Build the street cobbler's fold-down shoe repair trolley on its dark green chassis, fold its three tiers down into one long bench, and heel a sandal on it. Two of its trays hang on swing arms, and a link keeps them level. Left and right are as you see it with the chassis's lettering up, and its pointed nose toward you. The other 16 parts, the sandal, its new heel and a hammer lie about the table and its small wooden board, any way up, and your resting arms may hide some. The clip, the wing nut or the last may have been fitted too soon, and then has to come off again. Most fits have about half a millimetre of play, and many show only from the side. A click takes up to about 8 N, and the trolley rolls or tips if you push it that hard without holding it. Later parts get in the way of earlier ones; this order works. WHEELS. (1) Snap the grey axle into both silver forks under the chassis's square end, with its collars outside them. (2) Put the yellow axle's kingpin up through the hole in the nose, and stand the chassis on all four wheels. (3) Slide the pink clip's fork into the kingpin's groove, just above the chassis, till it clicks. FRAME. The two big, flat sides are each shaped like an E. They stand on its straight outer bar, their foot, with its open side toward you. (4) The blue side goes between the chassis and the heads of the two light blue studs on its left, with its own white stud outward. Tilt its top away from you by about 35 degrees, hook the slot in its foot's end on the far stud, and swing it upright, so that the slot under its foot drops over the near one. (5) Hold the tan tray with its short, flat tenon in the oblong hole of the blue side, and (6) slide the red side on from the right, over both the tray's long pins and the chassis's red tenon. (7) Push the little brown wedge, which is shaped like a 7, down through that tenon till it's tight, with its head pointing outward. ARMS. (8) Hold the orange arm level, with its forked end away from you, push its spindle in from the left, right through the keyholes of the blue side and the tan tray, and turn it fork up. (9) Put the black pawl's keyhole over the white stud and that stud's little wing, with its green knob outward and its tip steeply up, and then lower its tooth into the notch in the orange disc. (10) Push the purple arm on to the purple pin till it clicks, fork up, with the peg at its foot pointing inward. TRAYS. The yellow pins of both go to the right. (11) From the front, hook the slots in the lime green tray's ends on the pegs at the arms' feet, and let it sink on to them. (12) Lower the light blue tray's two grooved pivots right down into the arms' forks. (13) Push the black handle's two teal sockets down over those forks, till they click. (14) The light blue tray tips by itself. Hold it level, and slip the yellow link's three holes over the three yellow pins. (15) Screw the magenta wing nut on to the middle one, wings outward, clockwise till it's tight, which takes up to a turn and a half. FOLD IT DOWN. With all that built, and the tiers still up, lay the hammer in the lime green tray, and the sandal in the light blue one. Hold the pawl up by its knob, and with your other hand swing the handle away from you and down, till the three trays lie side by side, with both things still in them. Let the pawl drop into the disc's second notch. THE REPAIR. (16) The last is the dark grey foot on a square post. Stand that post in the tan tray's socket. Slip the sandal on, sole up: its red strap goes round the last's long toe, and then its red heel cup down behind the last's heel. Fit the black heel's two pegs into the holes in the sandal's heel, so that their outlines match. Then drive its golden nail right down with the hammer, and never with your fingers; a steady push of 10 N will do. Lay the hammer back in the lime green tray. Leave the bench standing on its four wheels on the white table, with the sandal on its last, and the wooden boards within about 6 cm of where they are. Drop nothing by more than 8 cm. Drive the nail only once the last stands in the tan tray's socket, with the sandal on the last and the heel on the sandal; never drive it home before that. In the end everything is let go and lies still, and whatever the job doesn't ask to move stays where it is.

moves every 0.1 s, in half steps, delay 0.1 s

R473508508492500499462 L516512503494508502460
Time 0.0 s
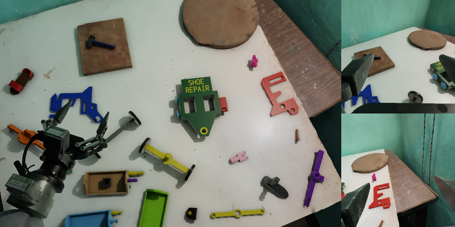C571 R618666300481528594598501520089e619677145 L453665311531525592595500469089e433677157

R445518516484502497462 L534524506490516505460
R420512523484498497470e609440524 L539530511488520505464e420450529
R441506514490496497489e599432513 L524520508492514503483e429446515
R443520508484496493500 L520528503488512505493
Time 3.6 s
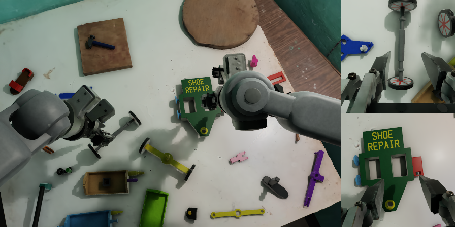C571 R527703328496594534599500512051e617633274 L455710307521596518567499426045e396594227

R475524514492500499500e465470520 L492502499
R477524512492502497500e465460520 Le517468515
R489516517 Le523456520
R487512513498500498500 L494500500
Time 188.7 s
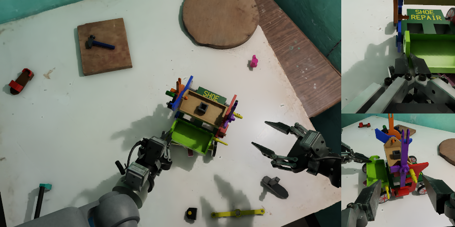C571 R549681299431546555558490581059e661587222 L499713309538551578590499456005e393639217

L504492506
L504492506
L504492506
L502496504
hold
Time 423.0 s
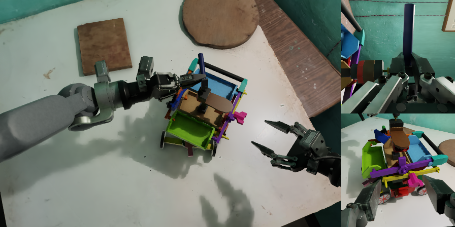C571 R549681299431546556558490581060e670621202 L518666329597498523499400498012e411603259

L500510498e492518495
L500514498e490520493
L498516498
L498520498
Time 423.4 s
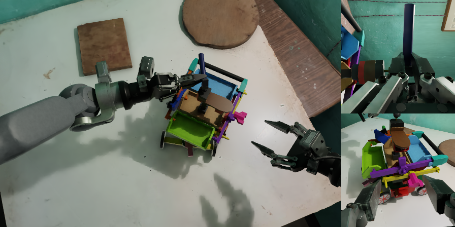C571 R549681299431546556558490581060e670621202 L519666329597497523498400498012e410606258

L496522496
L498526496
L498528494
L498528494e494518496
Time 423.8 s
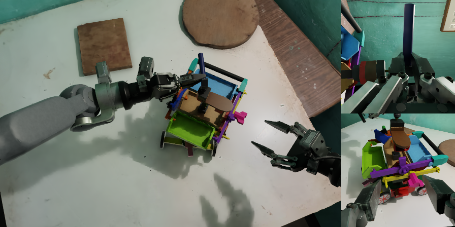C571 R549681299431546556558490581060e670621202 L518667329597496524497400497012e410607259

L498528494e492520493
L498526494
L498524494
L498522494
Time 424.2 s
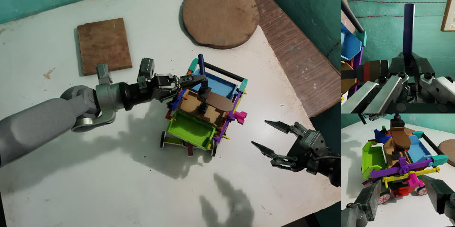C571 R549681299431546556558490581060e670621202 L519668329597496524497400497012e409609258

L498522494
L498522494
L498522494
L498522494
L498522494
L498522494
L498520494
L498520494
L498520494
L498520494
L498524494
L498526494
L498524494
L498524494
L498524494
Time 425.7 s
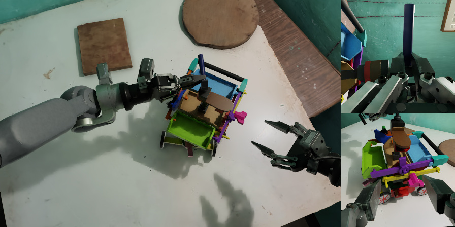C571 R549681299431546556558490581060e670621202 L519668330597496524496400497012e409609258

L498524494
L498524494
L498524494
L498524494
L498524494
L499524492
L499524492
L499524492
L499524492
L499524492
L498520494
L498514496498500502490
L500510498
L500506500500500500490
L500498500
L500490498
L498476496508508507490e489494485
L497464492513514509490e491488485
L492470495521518513490
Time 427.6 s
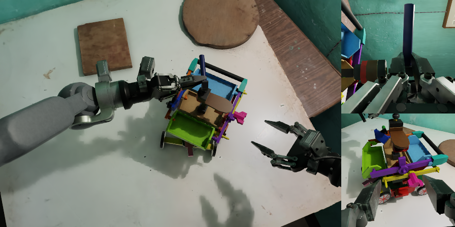C571 R549681299431546556558490581060e670621202 L519666328598498520499400495012e409608257

L493486491523524516490
L492494495523524518490
L492494497525524518490
L490492495525524518490
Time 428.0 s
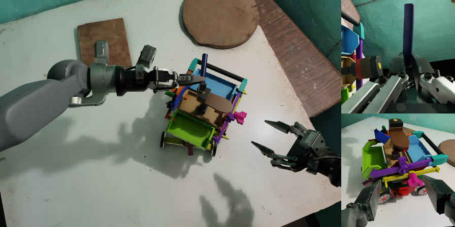C571 R549681299431546556558490581060e670621202 L517663325600508503508403478012e411604259

L492496495525522518490e532458524
L492496495525522518490e536454527
L491500491523524520490
L488498493523524518490
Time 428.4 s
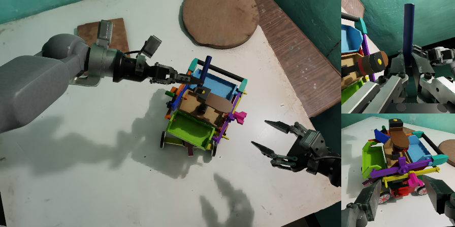C571 R549681299431546556558490581060e670621202 L516663323597521488514410459012e416597263

L490498493525524518490
L490498493525524518490
L490496493525524518490
L492496493525524518490e533458510
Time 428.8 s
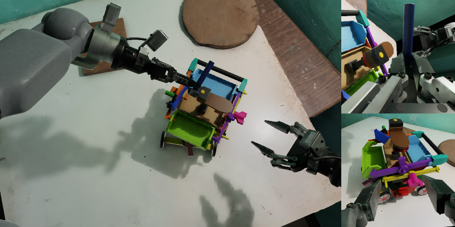C571 R549681299431546556558490581060e670621202 L514663320590536476516420442012e421591265

L492496493523524518490e534456508
L491498491523524520490
L491498491525524518490
L493496491525524518490
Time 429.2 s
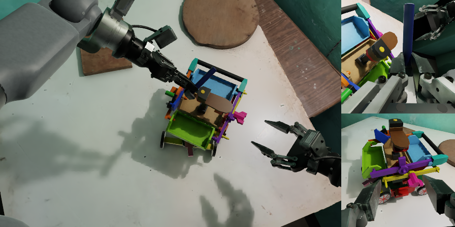C571 R549681299431546556558490581060e670621202 L513663318580552469514434426012e427584267

L493498487523524518490
L493498487523526518490
L493500487523526518490
L493502487523524518490
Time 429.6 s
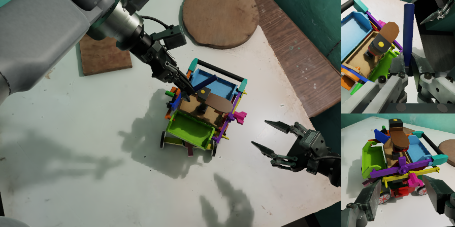C571 R549681299431546556558490581060e670621202 L511663316566567466507449414012e431577266

L493506487523524518490
L493508485523526518490
L495510486523526518490
L493512487523524518490
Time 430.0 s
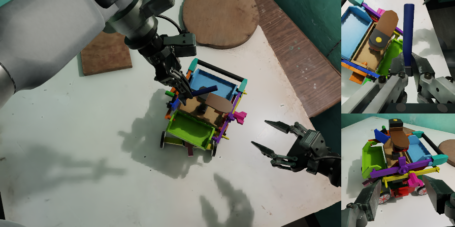C571 R549681299431546556558490581060e670621202 L509664314551580468496465406012e435570264

L493514485523524520490
L493526483523526520490
L497536484523526518490e511484493
L497556482521524517490e506496500
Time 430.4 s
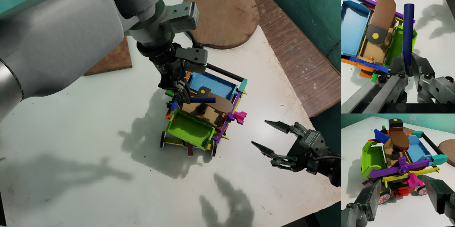C571 R549681299431546556558490581060e670621202 L508669312534591476483481403012e439564262

L501566482521524515490
L501548484511516511490
L499546482509514511490
L495552492515516513490
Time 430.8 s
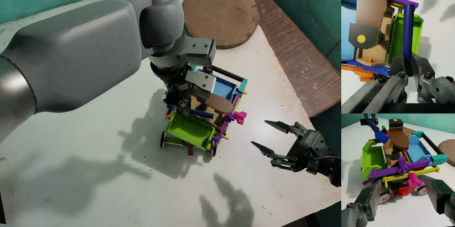C571 R549681299431546556558490581060e670621202 L508679310523596484471491405012e441563262

L497552482513516513490
L497530488506510506490e499508508
L497526490504508506490e497512508
L498526496508506507490
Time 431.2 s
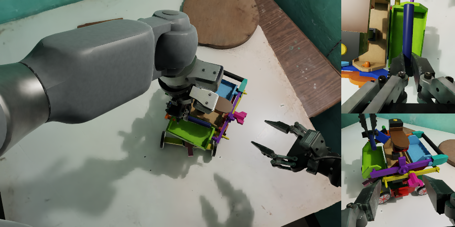C571 R549681299431546556558490581060e670621202 L507687309515598490463497407012e443563264

L501526492506508506490
L499522492504508504490
L498520496506506504490
L496518494504504504490
